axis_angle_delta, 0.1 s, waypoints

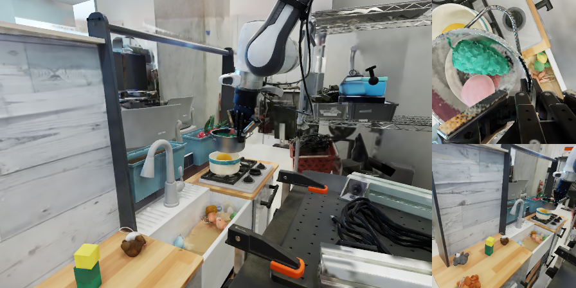R 556 -287 194, 16 -8 -98, -91 37 -18, 7. Camera 209 417 382, 51 -82 -25, -85 -53 0

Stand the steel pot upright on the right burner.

position: 2.6 -7.8 1.0; rotation: 0.52 0.82 0.21 0.8; gripper: 0.0
